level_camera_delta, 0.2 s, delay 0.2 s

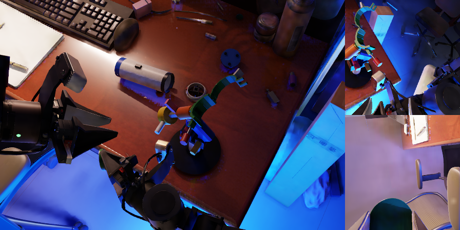R -145 671 268, -70 15 70, 6 99 -15, 41. L -117 506 257, 85 49 17, 39 -40 -83, 35. Camera 879, -3 88 48, 100 3 0

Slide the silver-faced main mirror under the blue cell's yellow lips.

R523453489490502538459 L500500500500500500499
